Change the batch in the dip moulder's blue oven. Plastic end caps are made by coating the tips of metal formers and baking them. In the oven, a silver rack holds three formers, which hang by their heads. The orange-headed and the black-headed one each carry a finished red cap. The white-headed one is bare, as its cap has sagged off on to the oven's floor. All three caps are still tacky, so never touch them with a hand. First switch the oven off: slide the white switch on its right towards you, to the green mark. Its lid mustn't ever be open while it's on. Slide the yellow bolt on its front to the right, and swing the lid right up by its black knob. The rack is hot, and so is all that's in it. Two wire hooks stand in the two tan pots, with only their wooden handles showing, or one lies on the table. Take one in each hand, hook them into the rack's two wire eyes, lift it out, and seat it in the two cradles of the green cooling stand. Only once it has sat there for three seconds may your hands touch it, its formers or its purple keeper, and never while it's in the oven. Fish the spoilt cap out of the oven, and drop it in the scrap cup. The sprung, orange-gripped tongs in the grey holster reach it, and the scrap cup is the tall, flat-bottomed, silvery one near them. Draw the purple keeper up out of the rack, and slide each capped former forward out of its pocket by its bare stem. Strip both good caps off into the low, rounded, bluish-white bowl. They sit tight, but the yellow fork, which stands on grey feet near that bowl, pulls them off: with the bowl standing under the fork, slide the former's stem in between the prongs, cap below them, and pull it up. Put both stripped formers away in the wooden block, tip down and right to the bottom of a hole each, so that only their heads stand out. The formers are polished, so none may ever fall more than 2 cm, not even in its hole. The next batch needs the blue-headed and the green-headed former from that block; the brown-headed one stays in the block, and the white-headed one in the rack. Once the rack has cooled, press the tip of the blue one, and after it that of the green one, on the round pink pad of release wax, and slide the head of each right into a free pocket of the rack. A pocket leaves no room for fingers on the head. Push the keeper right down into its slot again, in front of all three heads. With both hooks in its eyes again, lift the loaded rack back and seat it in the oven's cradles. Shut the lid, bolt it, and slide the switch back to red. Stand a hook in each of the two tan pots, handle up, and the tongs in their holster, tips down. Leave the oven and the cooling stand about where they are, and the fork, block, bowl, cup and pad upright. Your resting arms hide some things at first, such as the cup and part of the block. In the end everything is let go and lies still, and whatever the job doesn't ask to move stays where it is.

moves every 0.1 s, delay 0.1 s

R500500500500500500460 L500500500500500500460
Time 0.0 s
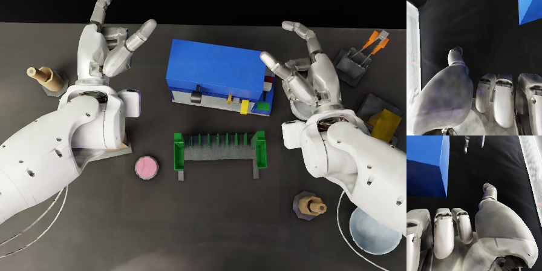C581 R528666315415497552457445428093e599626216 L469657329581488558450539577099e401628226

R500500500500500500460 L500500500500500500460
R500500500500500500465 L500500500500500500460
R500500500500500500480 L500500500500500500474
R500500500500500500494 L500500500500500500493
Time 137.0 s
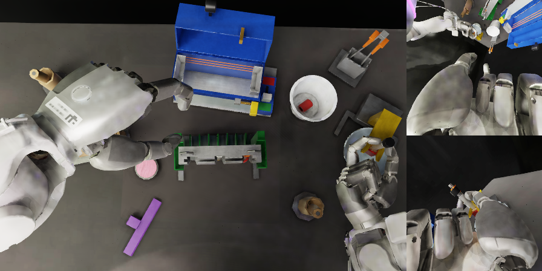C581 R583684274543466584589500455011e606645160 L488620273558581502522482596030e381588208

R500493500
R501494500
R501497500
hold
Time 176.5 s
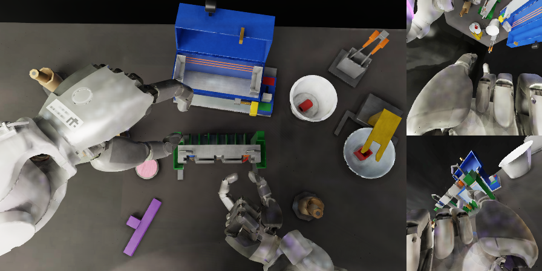C581 R517691259491468594599501510021e598655171 L489620273558581504522480595028e380598209

hold
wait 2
R500500505500501500500
R501500510500502500500
R501500510500503500500
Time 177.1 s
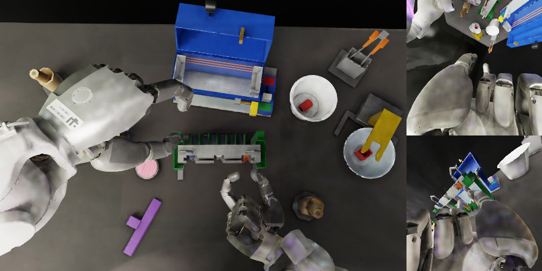C581 R517691261492468594600501509021e597655171 L489620273558581504522480595028e380598209

R500500509
R500500508500502500500
R500500506
R501500505
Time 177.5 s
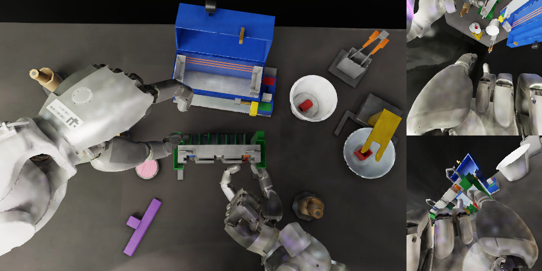C581 R517691264495468595600501506021e596657172 L489620273558581504522480595028e380598209

R501500506500502500500
R500499506
R500499505
R500500504500501500500
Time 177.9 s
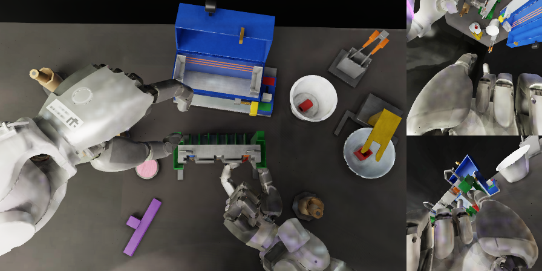C581 R517691266497468595600501504021e595657173 L489620273558581504522480595028e380598209

R500501504
R500500504501501500500
R500499504
R500499504500501500500
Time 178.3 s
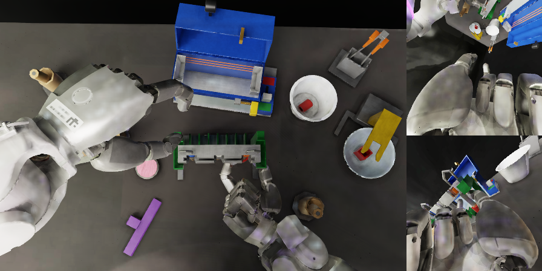C581 R517691268498467594600501502021e594658173 L489620273558581504522480595028e380598209

R500500504
R500500504
R500500503500501500500
R500500503
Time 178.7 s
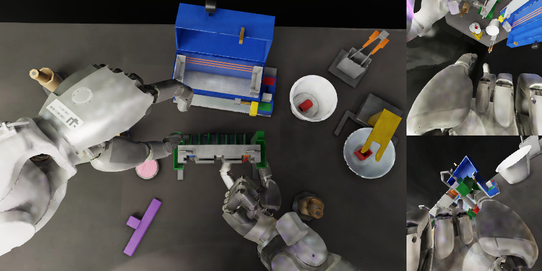C581 R517691269499467595600501501021e593659174 L489620273558581504522480595028e380598209

R500500504500501499500
R500500504
R500500503500501500500
R500500502500501500478
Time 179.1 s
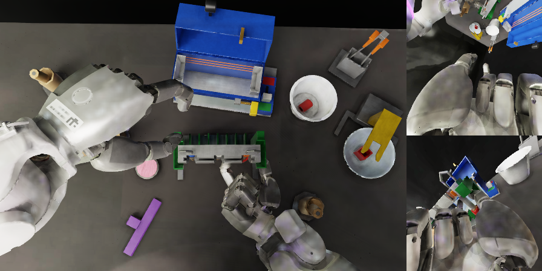C581 R517691270500468595600501500021e592659175 L489620273558581504522480595028e380598209

R500500501500500500478
R500500500500500500491
R500500500500500500491
R500500500500500500491
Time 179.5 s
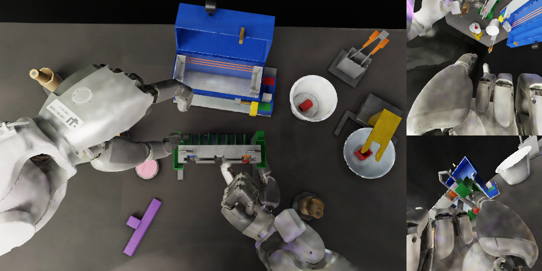C581 R517691271501468595600501500011e592659174 L489620273558581504522480595028e380598209

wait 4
R500500495500499500491
R500499491500498500491
R500499494
R500499495501498500491
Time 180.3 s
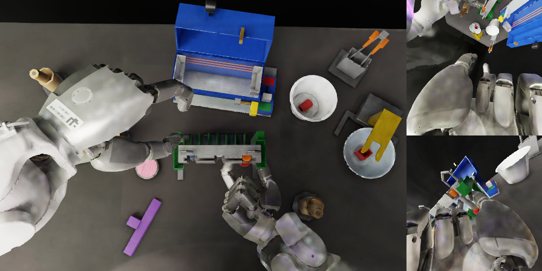C581 R517691268499468595600501501011e594658174 L489620273558581504522480595028e380598209

R500499492
R500500492500498500491
R499500493
R499500494500498500491
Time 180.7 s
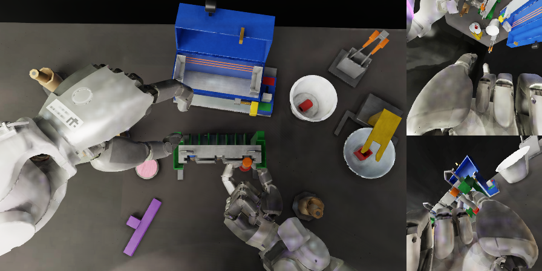C581 R517690265497468595600501504011e595657173 L489620273558581504522480595028e380598209

R500500494
R500500494
R500499495500499500491
R499499496
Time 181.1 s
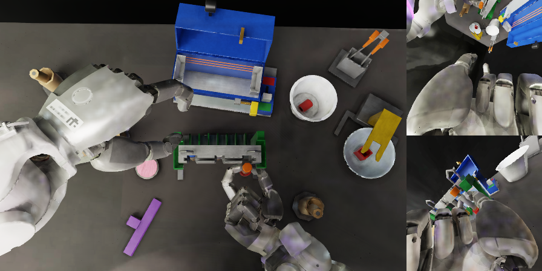C581 R517690263495467594600501505011e596656172 L489620273558581504522480595028e380598209

R499500496500498500491
R500500496
R500500497
R499500497
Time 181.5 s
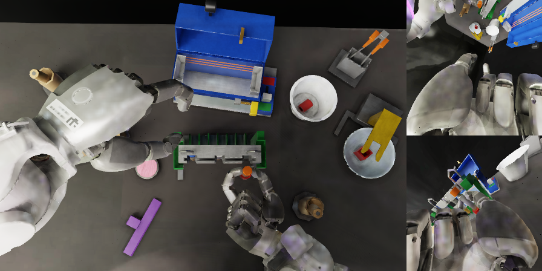C581 R517691262494468594600501507011e597656171 L489620273558581504522480595028e380598209

R499500496501499500491
R500499496
R500500496500499500491
R500500496
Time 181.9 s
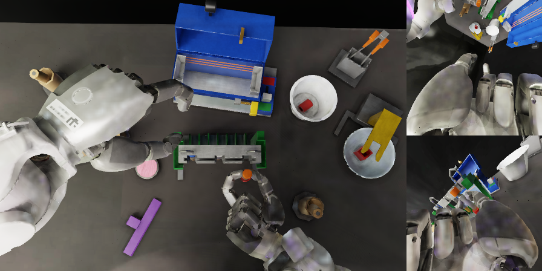C581 R517691260493467594600501508011e597655171 L489620273558581504522480595028e380598209

R500499496500499500491
R499499496
R499500498500499500491
hold
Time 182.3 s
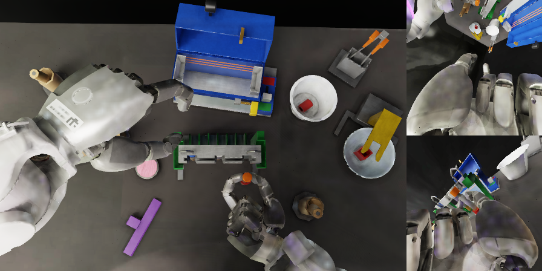C581 R517690259492467594600501509011e598655170 L489620273558581504522480595028e380598209

hold
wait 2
R503495498499500503491e502498496
R511481493498501510491e506493485
R518466489498502517491e510488475
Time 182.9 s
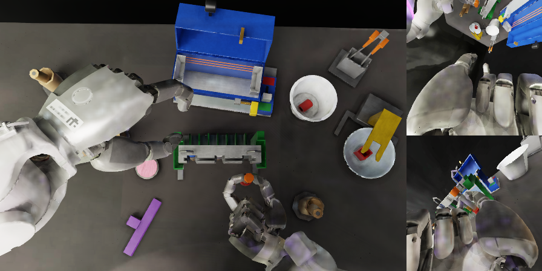C581 R519686258494468595599509509011e599653167 L489620273558581504522480595028e380598209

R521458487498502519491e511485472
R520460488499502517491e510484475
R513474492500501511491e507489485
R504490496500500504491e503495494
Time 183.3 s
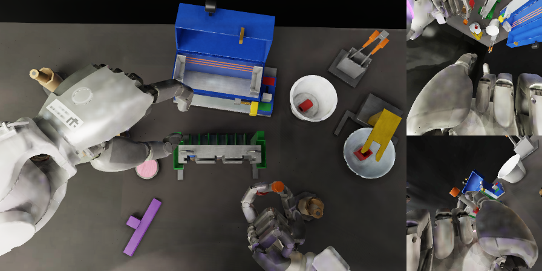C581 R527670253505469595594532506011e603648158 L489620273558581504522480595028e380598209

hold
hold
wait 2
R514502504500503499491e504495499
R548503512500510496491e512484497
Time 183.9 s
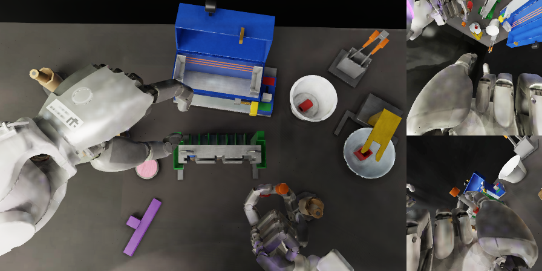C581 R530670254506470595595532504011e605644157 L489620273558581504522480595028e380598209

R581499519501517492491e520471495
R592491520504520490491e522466498
R580484516505517491491e518468501
R550486510504510494491e512478502
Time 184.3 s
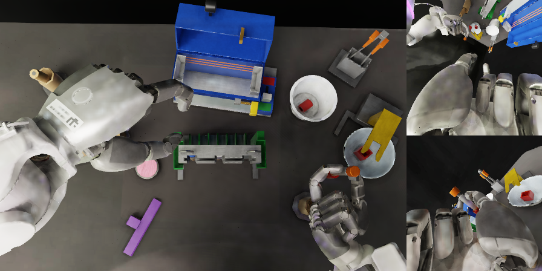C581 R566667262527463589596521479011e611635156 L489620273558581504522480595028e380598209

R518494503502503497491e504492501
R503499500
hold
hold
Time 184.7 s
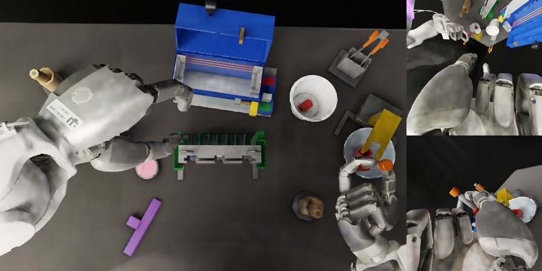C581 R570665263529461588596519477011e613633156 L489620273558581504522480595028e380598209

hold
R506513502498502498491e497506500
R516542505495506493491e490520500
R519560505493508489491e484529502
R511548503494506492491e487523503
R503519502497502497491e494510502
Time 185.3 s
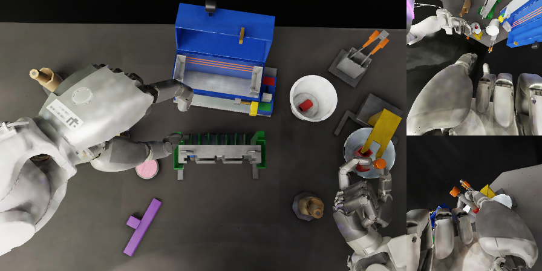C581 R576686265532465588594505467011e609639157 L489620273558581504522480595028e380598209

R501502501
hold
hold
hold
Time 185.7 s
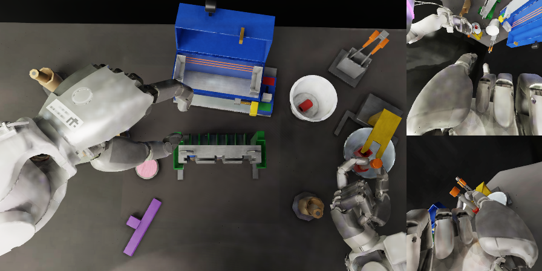C581 R577686265532465588594504467011e608641157 L489620273558581504522480595028e380598209

R503500505500500501491
R506500510500500502491
R506500509
R506500508
R506500508
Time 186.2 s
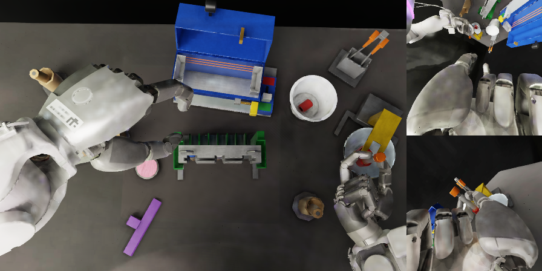C581 R579686269532466588594505467011e608642158 L489620273558581504522480595028e380598209

R505499508
R504499507
R504500506
R504500506
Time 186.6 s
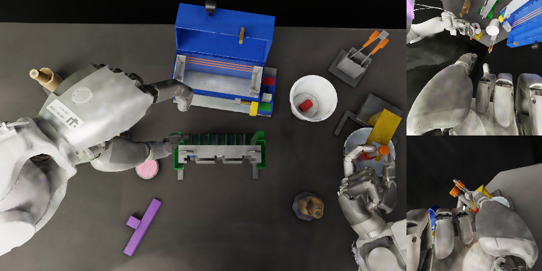C581 R581686271532466588594505467011e607643160 L489620273558581504522480595028e380598209

R504500505
R503500505
R503500505e496505498
R503500504e496505497
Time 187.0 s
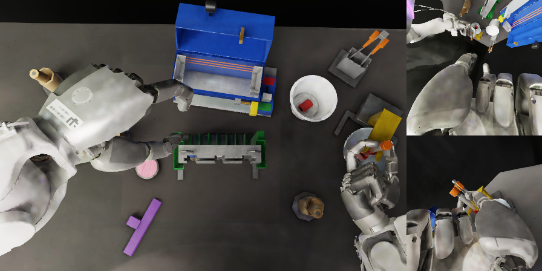C581 R582686274532466588594505467011e607643160 L489620273558581504522480595028e380598209

R501498501
R500494500
R500493500
R500494500
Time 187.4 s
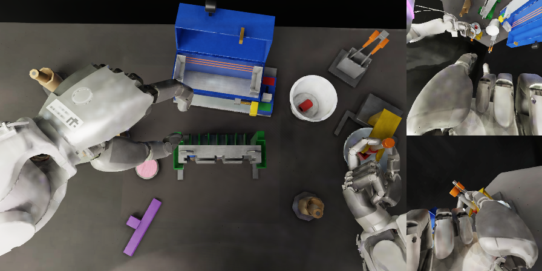C581 R582684274532466588594505468011e607643160 L489620273558581504522480595028e380598209

R501493500
R501493500
R501497500
hold
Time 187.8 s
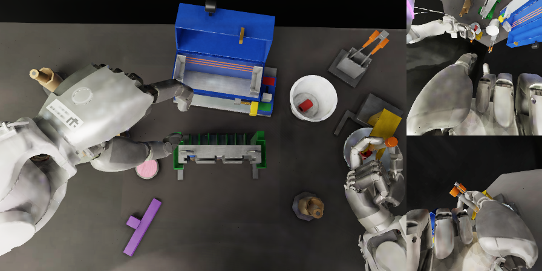C581 R582682274532466588594505468011e608642160 L489620273558581504522480595028e380598209

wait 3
R500494500
R500488501
R500490501
R500490500
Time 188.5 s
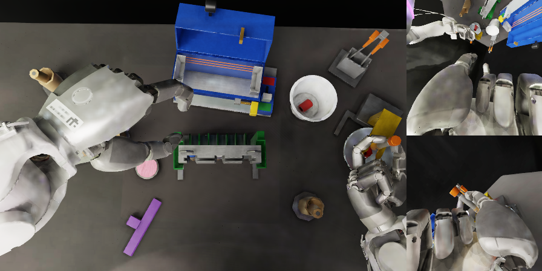C581 R582679274532466588594506467011e609640159 L489620273558581504522480595028e380598209

R501487500
R501493500
hold
hold
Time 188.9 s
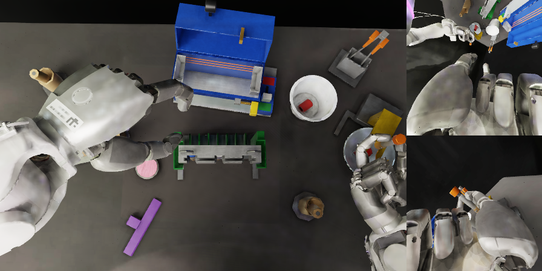C581 R583675274532466588594506467011e611638159 L489620273558581504522480595028e380598209

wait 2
R494499502500498501491e499501501
R477496509499494503491e497507505
R455490517500488505491e493515511
R435483521501483507491e489520518
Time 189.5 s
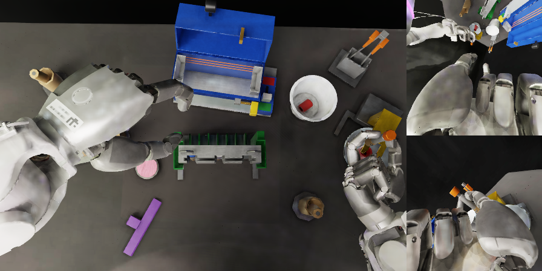C581 R572674278525468591597509477011e609641163 L489620273558581504522480595028e380598209

R418474522501478506491e486523525
R405464519503474504491e483523532
R398454512505471502491e481521539
R398449502506470499491e480516542
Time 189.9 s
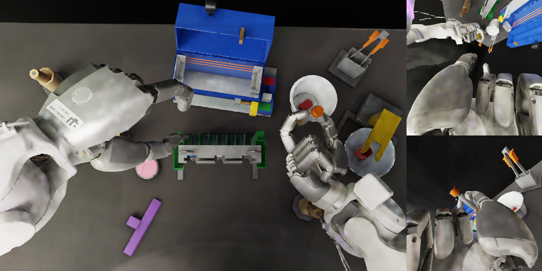C581 R532659285490466593597516516011e602650176 L489620273558581504522480595028e380598209

R404449491508471496491e480511543
R416452483509474494491e481505541
R431460479508478492491e484501536
R450472480507484493491e488499528
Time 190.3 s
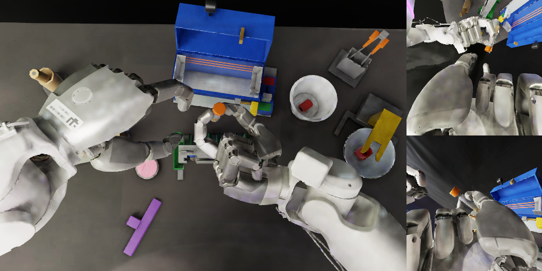C581 R495639279452458577584504554011e594653191 L489620273558581504522480595028e380598209

R472484487505491496491e493499516
R490494495502496498491e497499506
R499499499
hold
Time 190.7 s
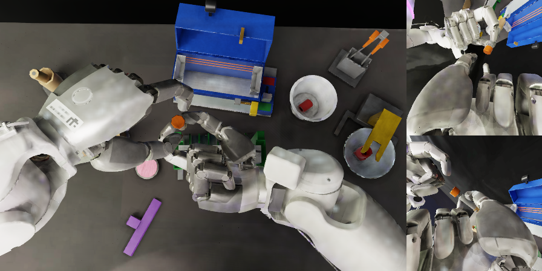C581 R488635275444457571579498561011e592653197 L489620273558581504522480595028e380598209

hold
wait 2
L500503501
L500506502
L500506502500500501500
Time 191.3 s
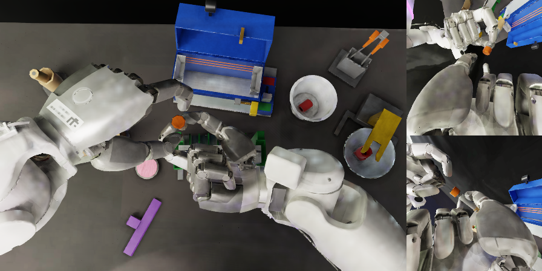C581 R488635275444457571579498561011e592653197 L488621274558581504522480595028e380598209

L500505501
L500506501
L500505501499500501500
L500504501
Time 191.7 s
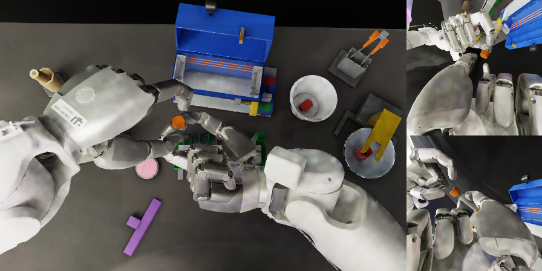C581 R488635275444457571579498561011e592653197 L488623274557582504522480595028e380599209

L500504501
L500504500
L501503500
L501503501
